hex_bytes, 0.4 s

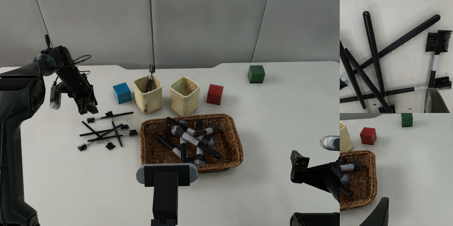R 310 546 356, 2 51 86, 100 5 -5, 101. L -254 768 705, 27 96 6, -17 -1 99, 26. Camera 834, 0 75 66, 100 0 0

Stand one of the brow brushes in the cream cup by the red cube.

8008008008008008000147E57EC8C68137FD7EEC05
